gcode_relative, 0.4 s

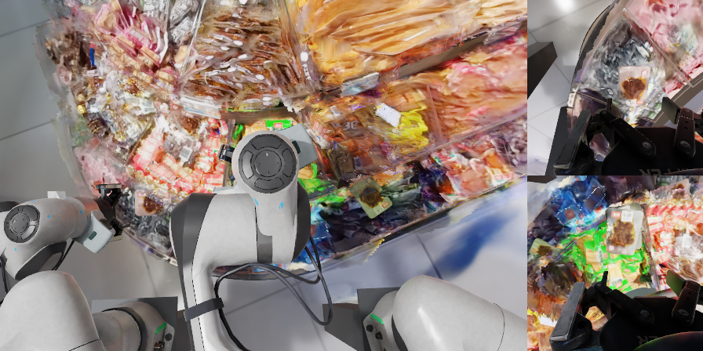R 326 14 1088, 30 5 -95, 34 93 15, 88. L 302 366 814, 25 -23 -94, 97 0 26, 78. Camera 78 9 1852, 28 -1 -96, -4 -100 0

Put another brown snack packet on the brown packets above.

T1 G91 G1 X-9.1 Y-2.7 Z-29.8 A1.7 B1.2 C-2.8 S88.0
T2 G91 G1 X0.0 Y0.0 Z0.0 A0.0 B0.0 C0.0 S78.2
